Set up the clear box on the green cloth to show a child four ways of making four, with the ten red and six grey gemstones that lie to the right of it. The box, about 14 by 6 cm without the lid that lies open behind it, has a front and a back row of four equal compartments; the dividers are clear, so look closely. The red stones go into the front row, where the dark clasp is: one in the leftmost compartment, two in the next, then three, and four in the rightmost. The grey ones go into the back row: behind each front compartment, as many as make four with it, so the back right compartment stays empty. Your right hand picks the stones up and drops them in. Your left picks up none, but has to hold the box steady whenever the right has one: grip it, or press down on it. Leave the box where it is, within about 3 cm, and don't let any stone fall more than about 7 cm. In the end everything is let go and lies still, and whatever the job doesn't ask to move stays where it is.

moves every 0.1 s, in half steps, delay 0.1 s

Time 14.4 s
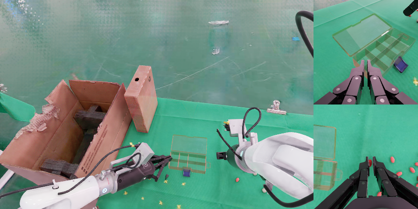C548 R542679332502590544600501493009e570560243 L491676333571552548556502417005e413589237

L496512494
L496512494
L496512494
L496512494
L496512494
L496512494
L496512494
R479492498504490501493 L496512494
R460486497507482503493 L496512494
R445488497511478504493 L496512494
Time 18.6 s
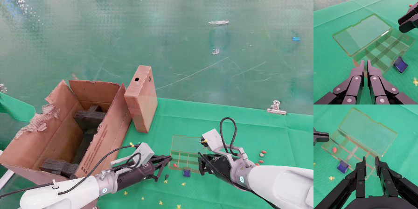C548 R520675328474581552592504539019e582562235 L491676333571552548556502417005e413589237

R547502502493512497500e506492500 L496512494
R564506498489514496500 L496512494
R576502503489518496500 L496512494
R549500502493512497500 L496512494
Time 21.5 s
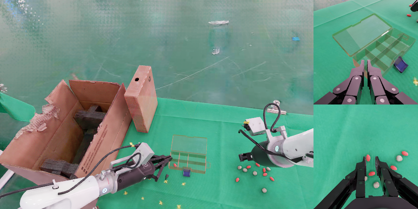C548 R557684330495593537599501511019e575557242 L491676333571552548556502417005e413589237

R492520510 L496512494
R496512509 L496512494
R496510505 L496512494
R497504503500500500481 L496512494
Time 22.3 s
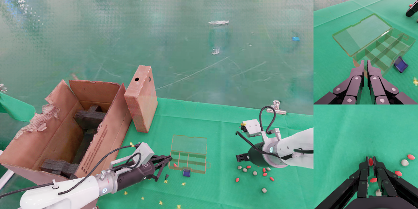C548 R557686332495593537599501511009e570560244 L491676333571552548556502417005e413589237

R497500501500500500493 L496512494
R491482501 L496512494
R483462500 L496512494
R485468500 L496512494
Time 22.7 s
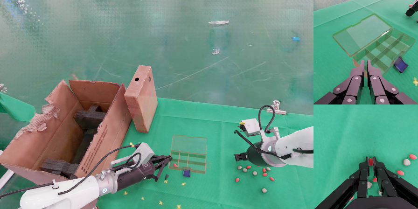C548 R553682332494593537600502510009e571558244 L491676333571552548556502417005e413589237

R488486497 L496512494
R489494496 L496512494
R490492498 L496512494
R490492498 L496512494
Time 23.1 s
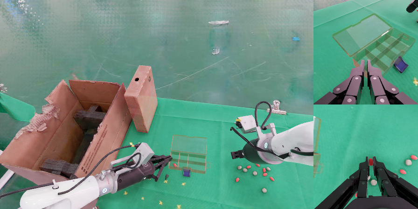C548 R551680332495593537599502510009e573556244 L491676333571552548556502417005e413589237

R492494499 L496512494
R492494499 L496512494
R492496499 L496512494
R496498500 L496512494
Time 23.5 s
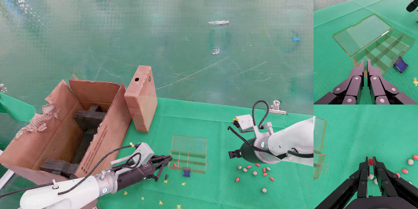C548 R548679331495593537599502510009e573555245 L491676333571552548556502417005e413589237

L496512494
L496512494
L496512494
L496512494
L496512494
L496512494
L496512494
L496512494
R475492497506494502493 L496512494
R449482492510490502493 L496512494
R436486493510486502493 L496512494
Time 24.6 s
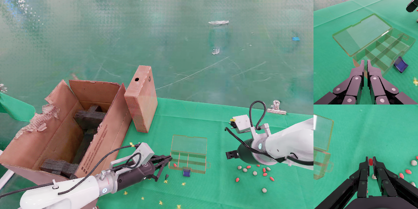C548 R541677330492591541599502515009e575555244 L491676333571552548556502417005e413589237

R433490495510484502493 L496512494
R431492494511486504493 L496512494
R459498494506492502493 L496512494
R459500494506492500493 L496512494
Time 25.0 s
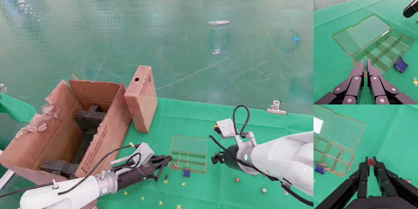C548 R531675330487588545597503523009e576557242 L491676333571552548556502417005e413589237

R442498494510488502493 L496512494
R423500488511484504493e493536484 L496512494
R455498495506492502493e494528487 L496512494
R456498497506494502493 L496512494
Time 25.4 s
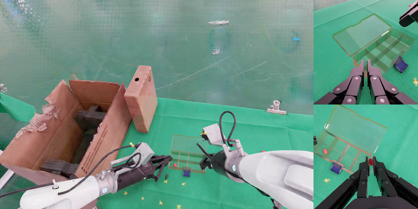C548 R519675328482585549595502530009e575561240 L491676333571552548556502417005e413589237

R441498498509490504493 L496512494
R420502489511484504493 L496512494
R450500495507492503493 L496512494
R452502496505492504493 L496512494
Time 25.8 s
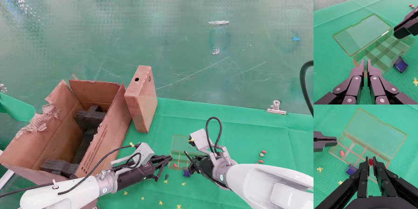C548 R507676327477582553592502538009e572567238 L491676333571552548556502417005e413589237

R441506498509488504493 L496512494
R443510496509490504493e479536483 L496512494
R462512498506494502493 L496512494
R483508504 L496512494
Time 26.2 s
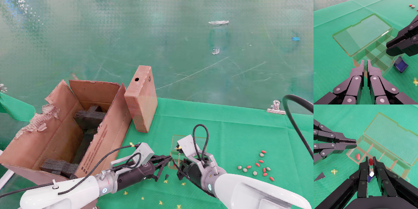C548 R498678327473579555590501544009e570571236 L491676333571552548556502417005e413589237

R491504501 L496512494
R496500500501500503516 L496512494
R497498501501500503516 L496512494
R499492502499500502512 L496512494
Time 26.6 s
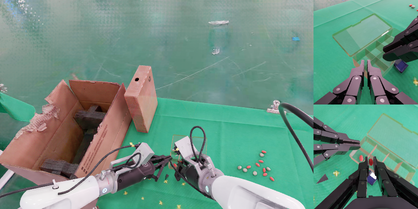C548 R497678327472578555590501544020e569572236 L491676333571552548556502417005e413589237

R499484502 L496512494
R528484490496510500500 L496512494
R559490476490522498500 L496512494
R556494484491518496500 L496512494
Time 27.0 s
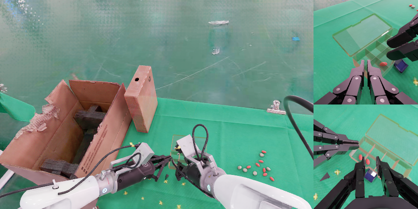C548 R503676324476581554593503538023e571570236 L491676333571552548556502417005e413589237

R551494486492516499500 L496512494
R560496479489522500500e515502489 L496512494
R570500476488524497500e515502489 L496512494
R565502472486524498500 L496512494
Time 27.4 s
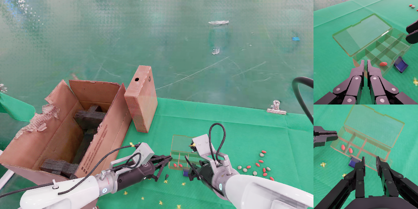C548 R516675320486585550597503522023e575569235 L491676333571552548556502417005e413589237

R567502473483524500500 L496512494
R560500479486522498500 L496512494
R560502479487522499500 L496512494
R565506477487522499500 L496512494
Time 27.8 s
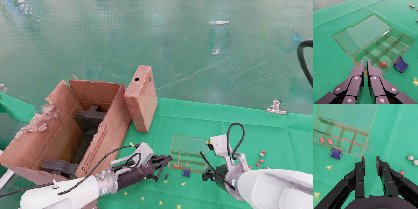C548 R527675315493590544600504509023e577567235 L491676333571552548556502417005e413589237

R565506479490522498500 L496512494
R540502486494516498500 L496512494
R530506489496512500500 L496512494
R527508492496512500500 L496512494
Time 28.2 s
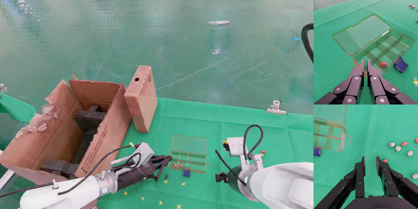C548 R537676312499592539600502497023e578566235 L491676333571552548556502417005e413589237

R532510491496512500500 L496512494
R523508492496510500500 L496512494
R520508493496508500500 L496512494
R515506495497506501500 L496512494
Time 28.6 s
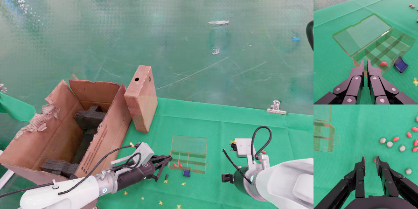C548 R543678310503593536599501490023e578566235 L491676333571552548556502417005e413589237

R510504496497506501500 L496512494
R512504496498508499500 L496512494
R512504496498508499500 L496512494
R510504497 L496512494
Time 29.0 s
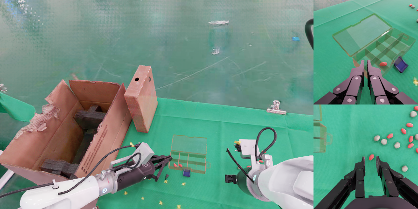C548 R545679309505594535599500486023e578566235 L491676333571552548556502417005e413589237

R507504499 L494512493
L496512494
L496512494
L496512494
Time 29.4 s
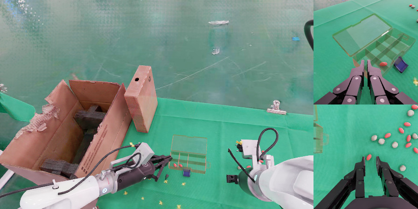C548 R546680309505594535599501485023e578566235 L491676333571552548556502417005e413589237

L496512494
L496512494
L496512494
L496512494
R500516504 L496512494
R501532509 L494512493
R499530508 L496512494
R499522508 L496512494
R500514506 L496512494
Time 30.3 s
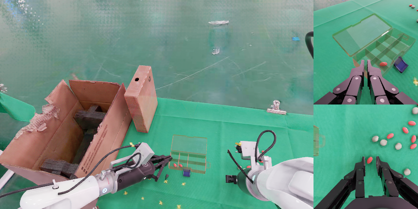C548 R547685311505594535599501484023e576568235 L491676333571552548556502417005e413589237

R499510504 L494512493
R499504504500500500478 L494512493
R499502502500500500478 L496512494
R498500499500500500488 L496512494
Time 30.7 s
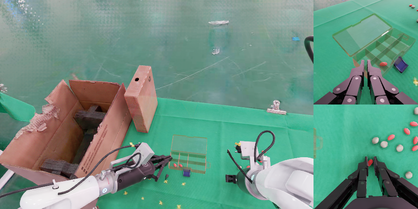C548 R547686312505594535599501484011e575568235 L491676333571552548556502417005e413589237

R498500499500498500490 L496512494
R498500499500498500490 L496512494
R498500499500500500490 L496512494
R490482503 L496512494
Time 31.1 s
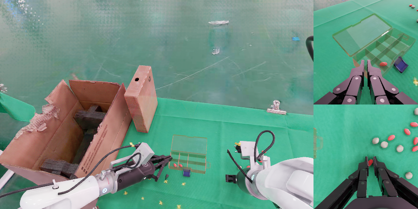C548 R547686311505594535599501484011e575568236 L491676333571552548556502417005e413589237

R483464504 L494512493
R477466510 L494512493
R479482509 L496512494
R483490506 L496512494
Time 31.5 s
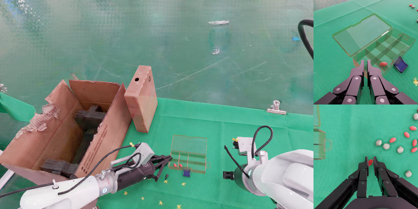C548 R543681313504594535599501485011e574566237 L491676333571552548556502417005e413589237

R487490506 L494512493
R489490506 L496512494
R487492506 L496512494
R487492506 L494512493
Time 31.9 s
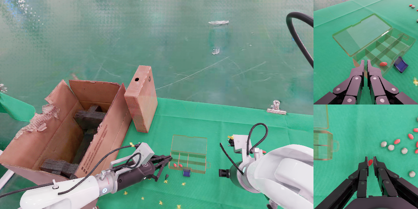C548 R540679314504594535599501485011e572565239 L491676333571552548556502417005e413589237

R492494503 L496512494
R497496503 L496512494
L496512494
L496512494
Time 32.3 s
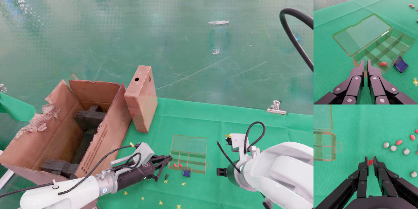C548 R539678315504594535599501485011e572565239 L491676333571552548556502417005e413589237

L494512493
L496512494
L496512494
L494512493
L496512494
R483492504502492501490 L496512494
R468484509506482502490 L494512493
R448484516510474502490 L494512493
R439490518513470501490 L496512494
R457496511506480500490 L496512494
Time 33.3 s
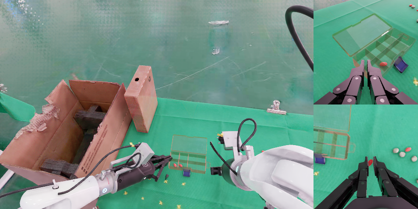C548 R530675318497591541600503501011e573565239 L491676333571552548556502417005e413589237

R459498511506480502490 L496512494
R443496518510470502490 L496512494
R457498511507480503490 L494512493
R458502509507480503490 L494512493
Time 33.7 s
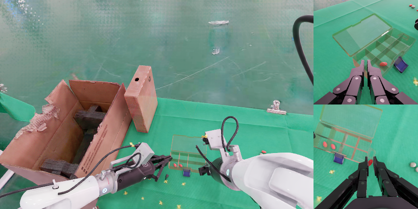C548 R520674320489589544599504516011e572566239 L491676333571552548556502417005e413589237

R444502516511472500490 L496512494
R458504509506482500490 L496512494
R455504510506480502490 L494512493
R442506515510470502490 L496512494
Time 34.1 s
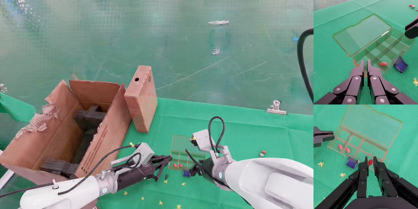C548 R510675324480586547593502536011e571567238 L491676333571552548556502417005e413589237

R457504511507482503490 L496512494
R465508507506486502490 L494512493
R462512508506480500490 L494512493
R463514507504484501490 L496512494
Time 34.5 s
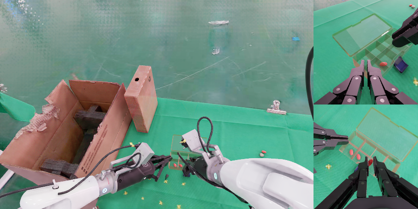C548 R502676326473583548588501548011e570567239 L491676333571552548556502417005e413589237

R477514504503490503490 L496512494
R488510502502494501490 L494512493
R497508497 L494512493
R497504497500498500514 L496512494
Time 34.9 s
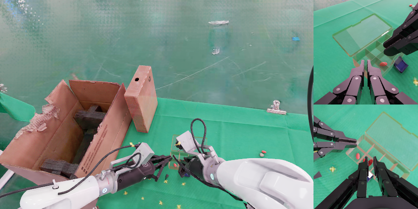C548 R500678327470583548586501551011e569567239 L491676333571552548556502417005e413589237

R499502497500498500511 L496512494
R501494498500498500508 L494512493
R503488499 L494512493
R532488491498502499500 L496512494
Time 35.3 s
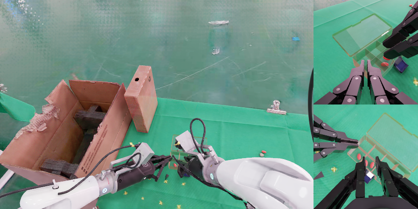C548 R499676327470582548586502552021e570567239 L491676333571552548556502417005e413589237

R561492483494508498500 L496512494
R564496487495508496500 L494512493
R555496486497506497500 L494512493
R562498484494508498500 L496512494
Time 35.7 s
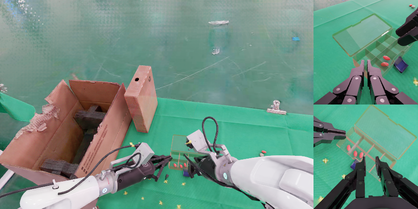C548 R510675324473584546588502547021e576564237 L491676333571552548556502417005e413589237

R578500484494510498500 L496512494
R548498489496506499500e525500482 L496512494
R544500488496504499500 L494512493
R554500483494506498500 L494512493
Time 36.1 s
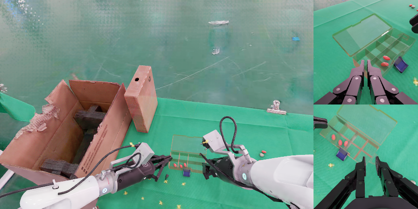C548 R521674321476586545590503543021e583563234 L491676333571552548556502417005e413589237

R577502479493510497500 L496512494
R546500488496506499500 L496512494
R546500488496506499500 L494512493
R556500484496506499500 L494512493
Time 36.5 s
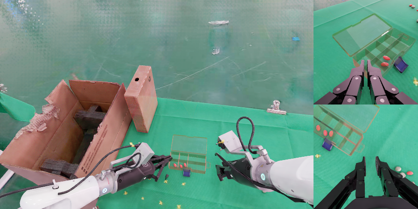C548 R535675318480588542593503537021e588560231 L491676333571552548556502417005e413589237

R576502483495508496500 L496512494
R546502488496506499500 L496512494
R543500489496506499500 L494512493
R561502483494508498500 L494512493
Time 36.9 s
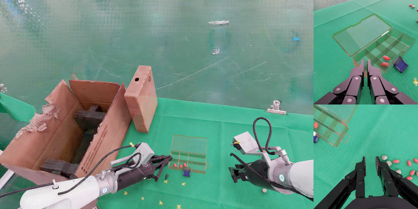C548 R544675315483590541594503533021e592559229 L491676333571552548556502417005e413589237

R578504482494510498500 L496512494
R550504488496506499500e513502484 L496512494
R547502491496506499500e510504487 L494512493
R558506485494508498500 L494512493
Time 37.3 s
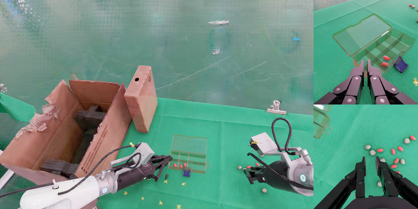C548 R555675313486591539596502529021e596557226 L491676333571552548556502417005e413589237

R572508482494510498500 L496512494
R546504486496506499500 L496512494
R535506493496506499500 L494512493
R533508494 L494512493
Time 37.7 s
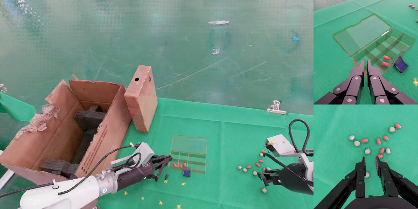C548 R567677310490593536597502523021e598557224 L491676333571552548556502417005e413589237

R533510494498504499500 L496512494
R528508494498504499500 L496512494
R521506496 L494512493
R517504496498502499500 L494512493
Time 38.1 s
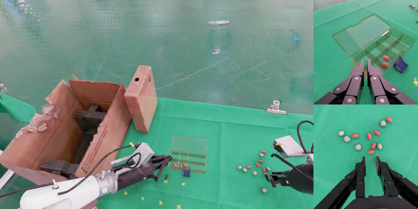C548 R572678309491593535598501521021e598556223 L491676333571552548556502417005e413589237

R516504498 L496512494
R514504497498502499500 L496512494
R514504497 L494512493
R514504497498502499500 L494512493
